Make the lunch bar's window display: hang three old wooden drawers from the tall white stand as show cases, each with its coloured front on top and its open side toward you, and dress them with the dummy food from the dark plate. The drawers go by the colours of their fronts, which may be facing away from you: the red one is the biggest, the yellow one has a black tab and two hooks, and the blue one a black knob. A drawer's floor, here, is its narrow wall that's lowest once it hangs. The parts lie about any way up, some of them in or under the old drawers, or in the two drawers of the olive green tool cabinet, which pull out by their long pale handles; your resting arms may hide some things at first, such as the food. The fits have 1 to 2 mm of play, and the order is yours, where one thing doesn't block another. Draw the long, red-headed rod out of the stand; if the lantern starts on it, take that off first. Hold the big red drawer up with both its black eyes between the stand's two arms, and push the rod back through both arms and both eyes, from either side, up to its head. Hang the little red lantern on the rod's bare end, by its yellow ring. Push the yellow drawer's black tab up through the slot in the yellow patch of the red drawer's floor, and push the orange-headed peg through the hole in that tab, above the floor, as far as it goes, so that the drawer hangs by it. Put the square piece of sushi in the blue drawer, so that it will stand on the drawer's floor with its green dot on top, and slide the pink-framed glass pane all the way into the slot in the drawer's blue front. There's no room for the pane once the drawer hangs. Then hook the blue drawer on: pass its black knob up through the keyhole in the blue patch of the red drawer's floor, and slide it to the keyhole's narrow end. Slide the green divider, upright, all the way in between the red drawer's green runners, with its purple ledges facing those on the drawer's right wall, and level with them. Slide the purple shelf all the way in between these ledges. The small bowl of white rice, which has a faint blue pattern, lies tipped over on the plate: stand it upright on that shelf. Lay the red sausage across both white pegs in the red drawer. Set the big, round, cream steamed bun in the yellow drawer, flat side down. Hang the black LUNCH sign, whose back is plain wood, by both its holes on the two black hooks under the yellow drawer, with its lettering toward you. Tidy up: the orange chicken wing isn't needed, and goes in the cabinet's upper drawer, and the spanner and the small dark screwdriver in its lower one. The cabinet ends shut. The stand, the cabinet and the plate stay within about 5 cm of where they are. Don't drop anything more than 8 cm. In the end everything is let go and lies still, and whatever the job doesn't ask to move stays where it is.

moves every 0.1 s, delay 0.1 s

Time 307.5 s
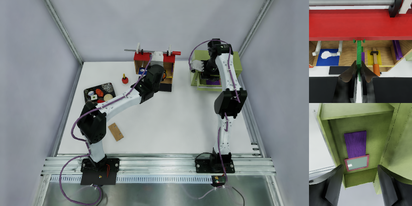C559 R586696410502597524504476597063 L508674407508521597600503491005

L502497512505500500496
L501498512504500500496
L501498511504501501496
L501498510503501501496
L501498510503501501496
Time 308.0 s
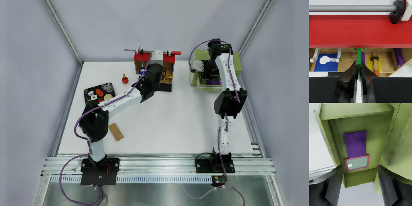C559 R586696410502597524504476597063 L508674411509518598600502491005

L501498510
L501498509
L500498507
L500498505
L500498503
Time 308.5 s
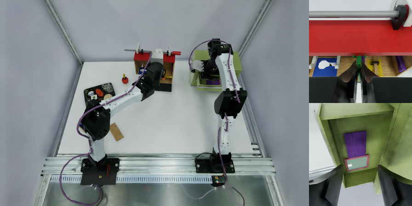C559 R586696410502597524504476597063 L508674413509518598600501491005

L500498502
L500498502
L500498502
L500499502
L500499502
hold
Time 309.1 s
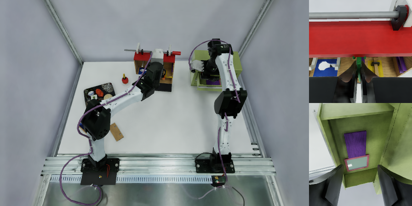C559 R586696410502597524504476597063 L508674414509517598599503490005

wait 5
L500499500
L500498501501499499496
L500498503
L501498506503500499496
L501499507503500499496
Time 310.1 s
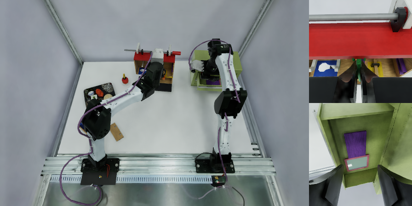C559 R586696410502597524504476597063 L508674414509516598599503490005

L501498508504499499496
L500499506
L500500505
L500500504
L500500504
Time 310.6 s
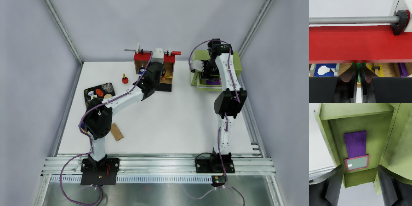C559 R586696410502597524504476597063 L508674416509514599600503490005

L500500504
L500500504
L500500504
L500500503
L500501503
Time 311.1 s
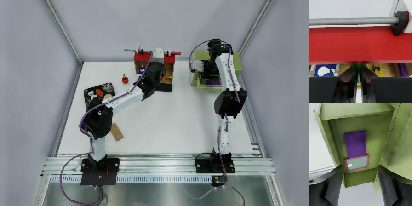C559 R586696410502597524504476597063 L508674416509513599600503491005

L500501502
L499501502
hold
hold
hold
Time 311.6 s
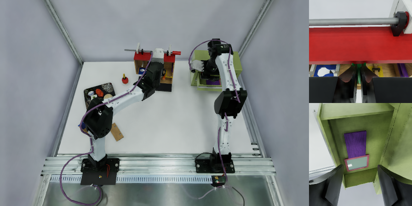C559 R586696410502597524504476597063 L509674417509512599600503491005

hold
L499501501
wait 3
R499503499 L502501501500501500496
R498506499498500500500 L504501500
R497514499495500500494 L504500500500501500519
R497521499492500500494 L504500500500501500519
R496527499491500500495 L503500500500501500516
R496531498489500500500 L502497497
R496528494490500500500 L502494496
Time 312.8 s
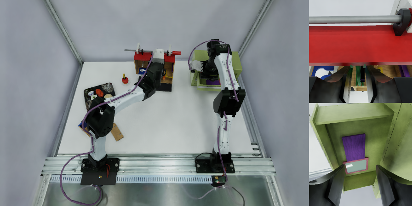C559 R586700411502598521504479598057 L509675418508511599600503491023

R496523492492500500500 L502495495
R496516489494500500500 L502495495
R496513487495500500500 L502495495
R495505487497500500500 L501495493
R495495489 L500496491
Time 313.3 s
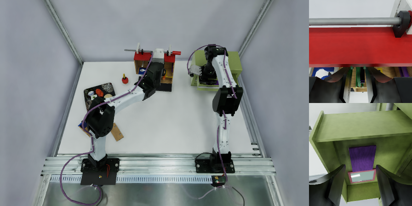C559 R587709410503599512504488599057 L509675418508511599600502491023

R495490488 L498495486
R495490487 L496493481
R495492488 L496494473499500500500
R495494489 L497498466498501501500
R496497490497500500500 L497504462494507503500
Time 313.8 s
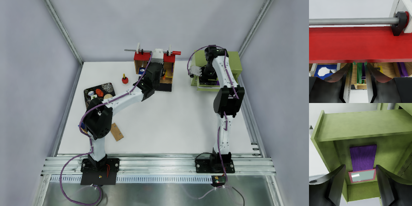C559 R587708409503599514504486599057 L509673415510511599599502490023

R497498491496500500500 L495510462489512505500
R497501494495500500500 L492511463485517506500
R497503498494500500500 L495511463483521505500
R497507500494500500500 L495515463481523505500
R497514499493500500500 L493520464480524506500
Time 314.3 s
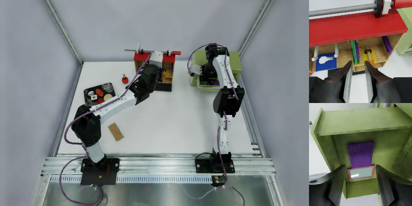C559 R587706410503599515504484599057 L509669403525521595596504473023

R497515493492500500500 L493524463479524507500
R497510493494500500500 L494524461479525507500
R497506493496500500500 L495519460480525507500
R497505494496500500500 L495512461481526506500
R497505494496500500500 L495505461483526505500
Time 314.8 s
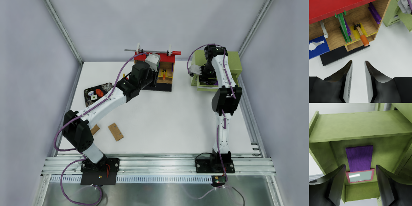C559 R587708411503599512504487599057 L506675392547542578586500448023

R497505494496500500500 L495500461484526505500
R497505495497500500500 L494500459484526505500
R497504496 L494501459483526504500
R498504498 L495504467487520503500
R499504498 L495508469487518504500
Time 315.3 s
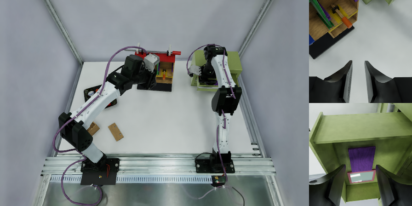C559 R586708410503599511504489599057 L504672382563556554569493428023

R500504498 L496512472487517504500
R501503498 L496509474487516504500
R501503498 L497510481489513503500
R501503498 L497514483489512504500
R501502499 L498515483489512504500
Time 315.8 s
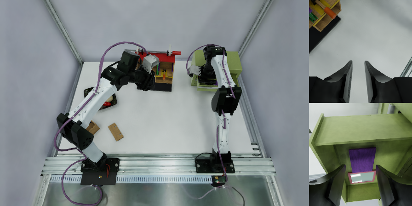C559 R586709409503599510504490599057 L503671374569562538557487419023

R500501500 L497512484489512503500
L497510485490511503500
L498509487491510502500
L499509490492508502500
L499509492493506501500
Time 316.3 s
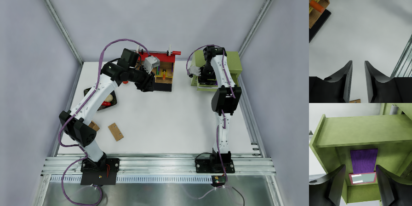C559 R586709409503600509504491599057 L502671371571565526548483414023

L499510494494504501500
L499510495495503501500
L500509496495502501500
L500509497495502501500
L500508498496502501500
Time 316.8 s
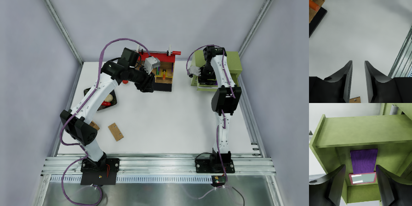C559 R586709409503600509504491599057 L502672370571567522545480413023

R501498501 L500506498
R500497500 L500502498
R500497500
R500498500
R500498500
